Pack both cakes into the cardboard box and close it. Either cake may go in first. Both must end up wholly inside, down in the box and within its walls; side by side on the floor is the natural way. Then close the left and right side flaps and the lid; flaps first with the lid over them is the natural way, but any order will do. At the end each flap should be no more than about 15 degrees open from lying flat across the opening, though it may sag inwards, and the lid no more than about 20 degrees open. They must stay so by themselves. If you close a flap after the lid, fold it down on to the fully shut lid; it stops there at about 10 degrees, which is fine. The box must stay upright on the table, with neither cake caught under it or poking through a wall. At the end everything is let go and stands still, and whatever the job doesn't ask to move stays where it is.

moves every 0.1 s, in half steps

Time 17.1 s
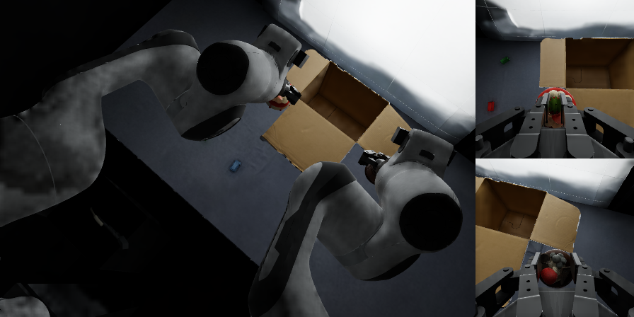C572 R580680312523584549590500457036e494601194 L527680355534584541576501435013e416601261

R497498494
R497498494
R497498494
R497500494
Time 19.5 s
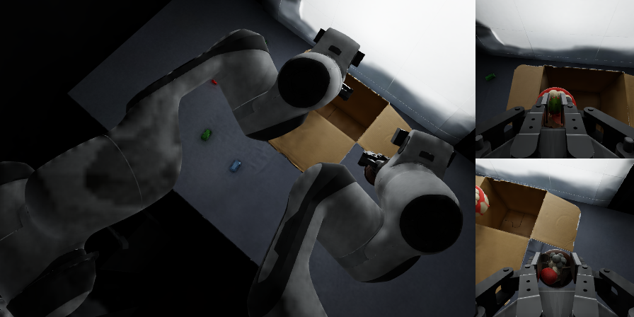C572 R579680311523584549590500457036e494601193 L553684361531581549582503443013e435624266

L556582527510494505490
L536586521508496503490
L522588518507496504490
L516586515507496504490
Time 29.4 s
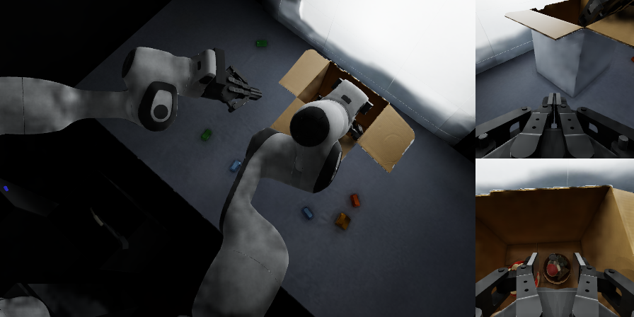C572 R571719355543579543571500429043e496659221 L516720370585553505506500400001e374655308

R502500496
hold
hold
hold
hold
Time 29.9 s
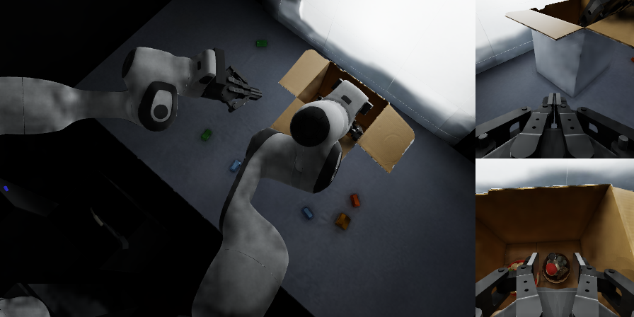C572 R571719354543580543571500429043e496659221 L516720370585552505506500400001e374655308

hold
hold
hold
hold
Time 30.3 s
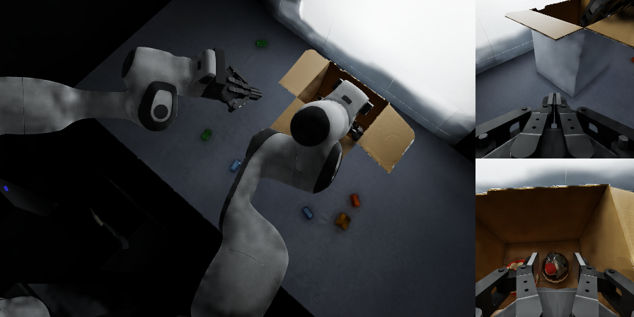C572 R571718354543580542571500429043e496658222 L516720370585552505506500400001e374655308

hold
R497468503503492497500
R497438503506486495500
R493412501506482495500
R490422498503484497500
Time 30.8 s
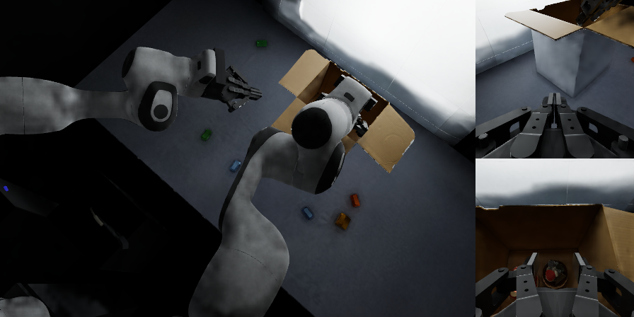C572 R572713355544577546573499432043e495654222 L516720370585552505506500400001e374655308

R491422484504478499460
R492424474506472497460
R495428466509470497460
R508444441510466499470 L528502507
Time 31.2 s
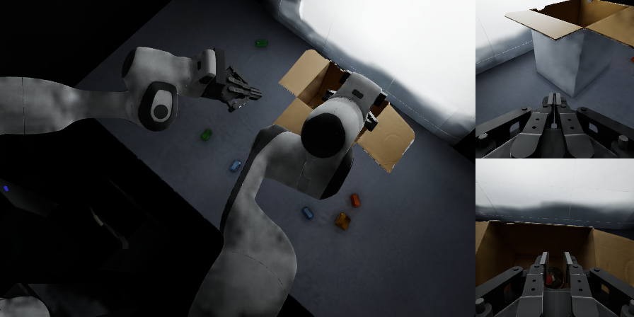C572 R573700354542574553579499439020e494641219 L516720370585552505506500400001e374655308

R518460423511462500480 L556504513
R521474417511462500490 L572504518
R527482409511462500500 L590504526
R529482405513462499500 L595506532
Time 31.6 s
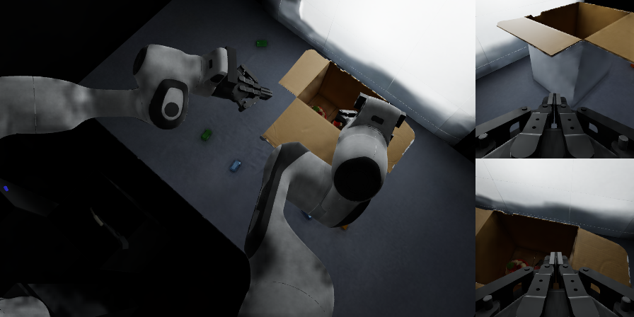C572 R576697343530570565590501456001e504626209 L524718369585553503504499400001e381655308

R533480403514464498500 L592510537
R542478401516464496499 L572490534
R547476398517466495499 L550470530500494500499
R554476400517466495499 L532452525500494500499
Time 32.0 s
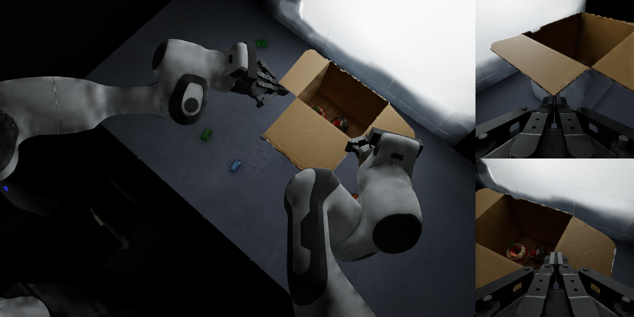C572 R579696330517566573597503475001e518620193 L534715371585552504504501400001e391655307

R561476399519468494499 L521436519499494501499
R570476402520468495499 L515422513497494503499
R572478408521470496499 L515418508498494504499
R578494413523468498499 L529420490498496504499
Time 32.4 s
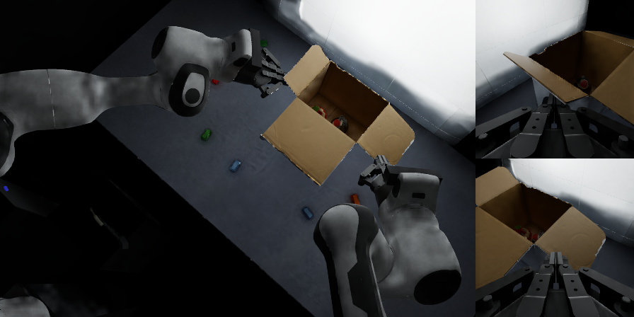C572 R582696316505562578600501493001e531620175 L536704372586551505504501400001e392650306

R581506416526468498499 L541426473496496504499
R579506435524474499499 L542446469496496504499
R575528452523486501499 L547476462496496504499
R570546467518496502499 L548504461496494504499
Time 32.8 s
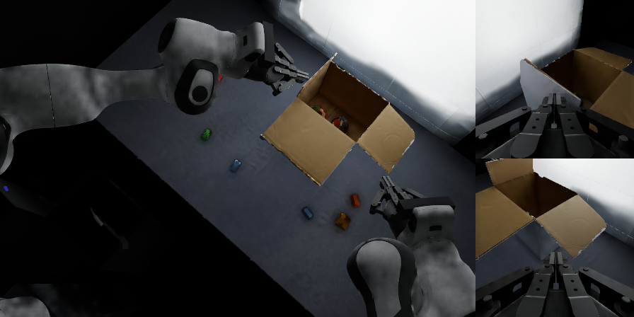C572 R585701306494559581600500508001e540628162 L543695367586552503503501400001e396644304

R563562477515502502499 L549522459497494506499
R559546484515504502499 L541524473497492503499
R564550487515506502499 L535528481499492501499
R571558485514510500499 L530530491500490500499
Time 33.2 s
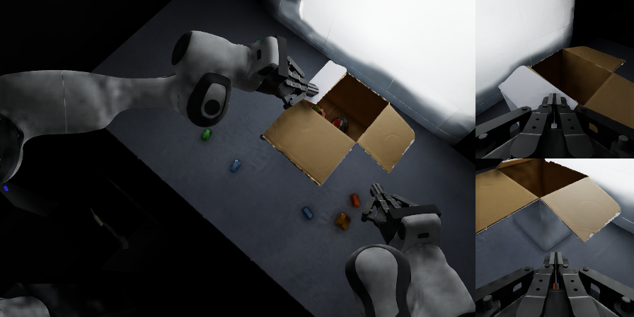C572 R583712305490558581599501512001e544635161 L548698360585553502502500400001e400644302

R577568486514512500499 L528536495500490500499
R581558487513512499499 L524532499500490500499
R582560506511512500499 L520522503499490499499
R581560528510514499499 L515512510499490499499
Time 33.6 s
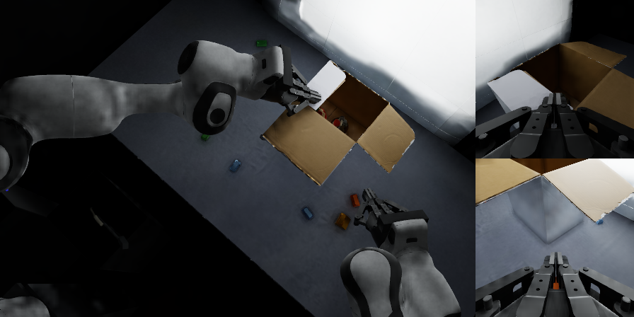C572 R582722305488557581599502513001e546643162 L550702358584554502502501400001e402645302

R581556540510514499499 L512506513499492496499
R577542559509514497499 L485496525500492497499
R577530571509514497499 L458486534500492497499
R579518576509514497499 L434478540499492499499
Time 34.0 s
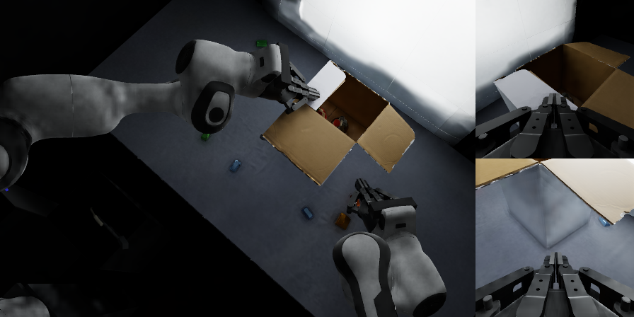C572 R580728313488556582599502514001e545649168 L549701359584554504504501400001e402645302

R584498569509516497499 L412480522
R590486558507516499499 L400484501
R593476547506516500499 L395490478
R594482524504516502499 L422494472
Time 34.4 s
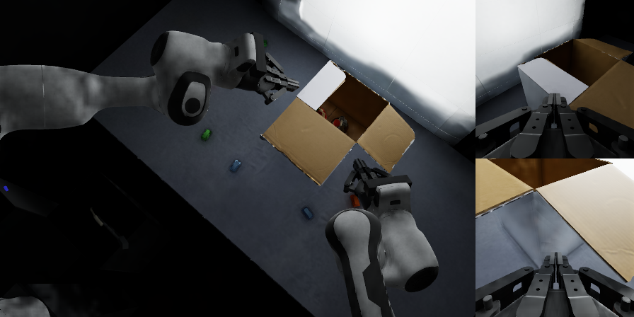C572 R579725325490555583599499513001e542652179 L537699365585553506508499400001e391641304

R596468500503514503499 L422502463
R597452481501514504499 L421504462
R599434468501512504499 L411508460
R589416469501512504499 L416530460
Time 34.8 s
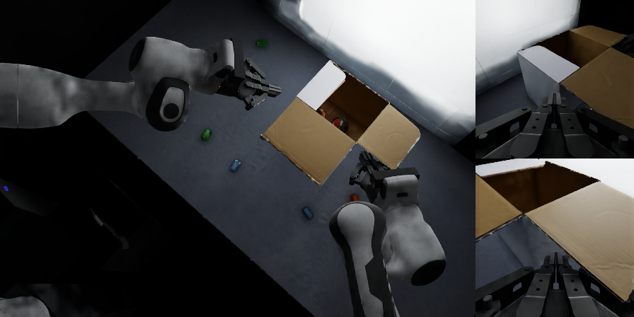C572 R582719328491554584599498511001e540650181 L525701361584553505507498400001e380638305

R579404470501510504499 L428552458
R569402474501510504499 L445568456
R556404478501508504499 L468580456
R547406480503508506499 L487588460
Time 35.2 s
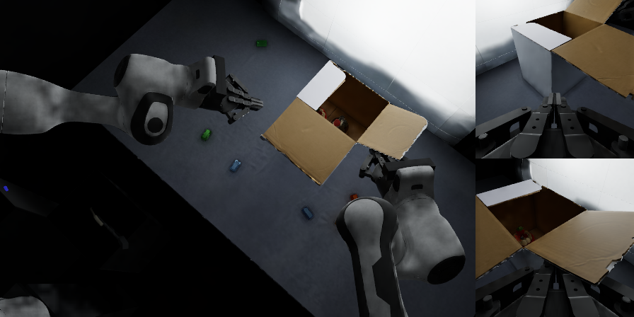C572 R584706330492554584599497511001e539643180 L516711356583555505507498400001e373638305

R542408483501508507499 L497592465503502494499
R546432479501510507499 L505566476504502493499
R536434488501510507499 L528554471504500493499
R525434501503510506499 L546544465506500495499
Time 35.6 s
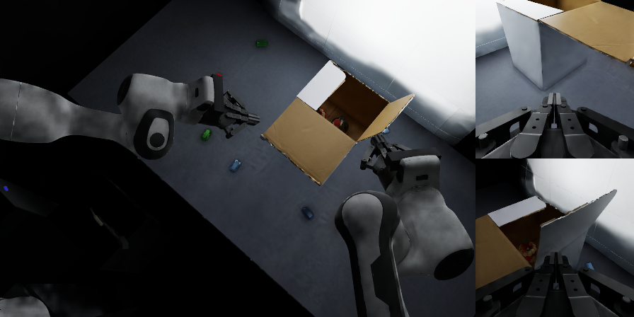C572 R581696331492554584599498511001e537637181 L515722351584555504507497400001e374644307

R520436506503510506499 L555538459507500496499
R508444520501510504499 L569528454507502496499
R502454528501510504499 L578520455506500497499
R506468527501512504499 L575512466
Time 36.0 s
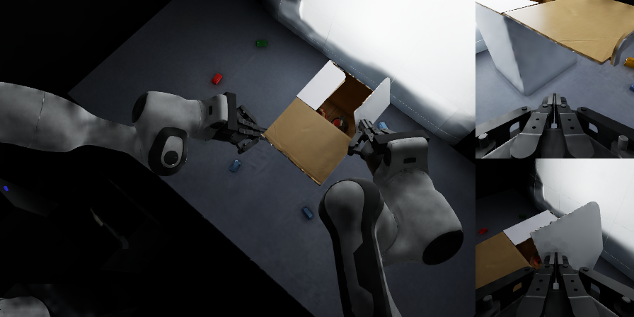C572 R573690337490554583599499513001e535634183 L522726344584554503505499400001e380646307

R509490530503512503499 L556508483
R514508533503514503499 L535504500
R523516530504514502499 L517502512500494497499
R533526527504516502499 L506502519500494497499
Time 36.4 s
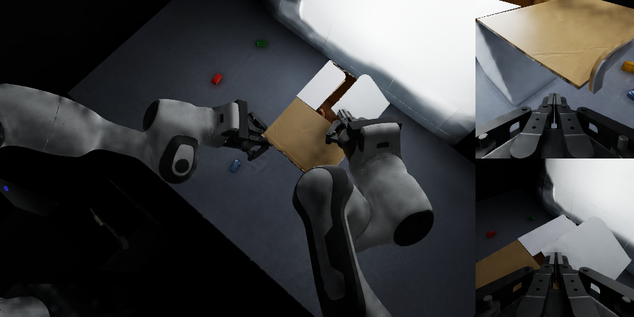C572 R562692343489555583599500514001e531633189 L529726340584554503504500400001e386646306

R544526524504516502499 L505502517500494497499
R554528520506516503499 L507502510
R565520514506516503499 L508502503
R572518512508514503499 L510502499
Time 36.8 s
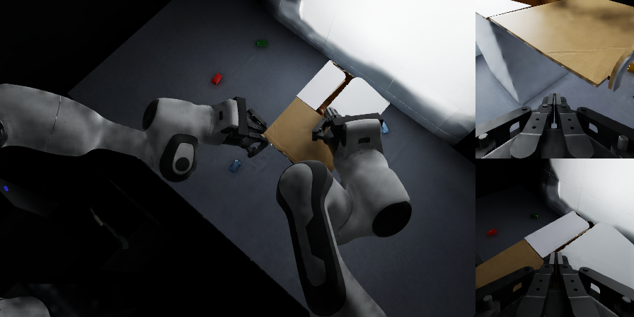C572 R556697347489556582599499514001e528635193 L528727342584553506507500400001e386647306

R575516510508514503499 L507502496
R577516510508514503499 L504500499
R577514510507514502499
R576514508508514500499
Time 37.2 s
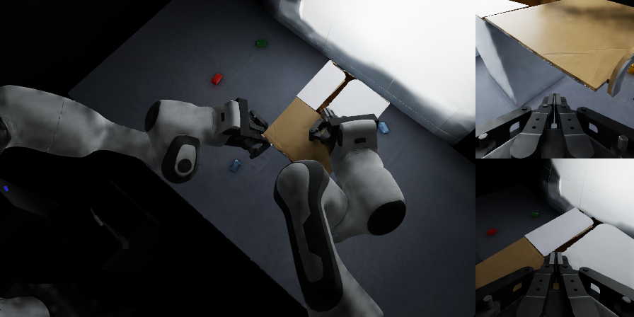C572 R555700348489556582599500513001e528637194 L530727342585553506507500400001e387648306

R576514508508514500499
R576514508508514500499
R578510507508514500499
R581506504508514500499
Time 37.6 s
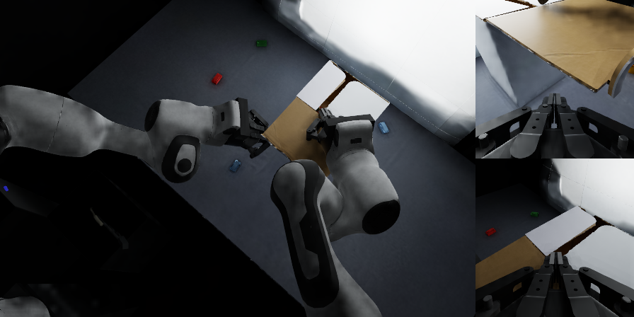C572 R554702349489556582599500513001e528638195 L530727342585553506507500400001e387648306

R582504503506512500499
R581504501506512500499
R581504501506512500499
R581504501506512500499
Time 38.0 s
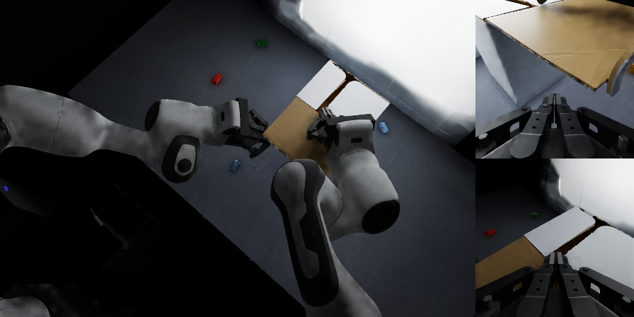C572 R555702349490555583599500512001e528639195 L530727342585553506507500400001e387648306

R576504500506512500499
R572504498506510500499
R564498498506510500499
R550490500504506499499
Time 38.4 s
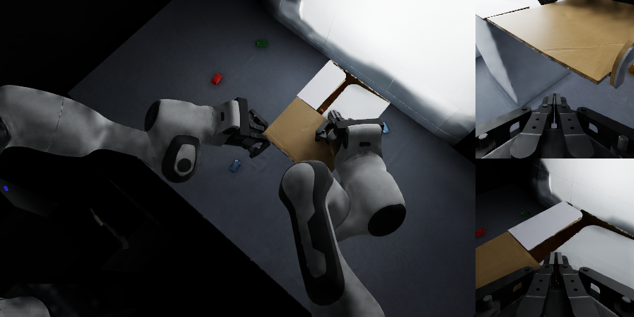C572 R561705349493555583600501508001e529642196 L529727342585553506507500400001e387648306

R531482501
R514476503 L499500496
R499480501 L499500496
R490486501 L499500496
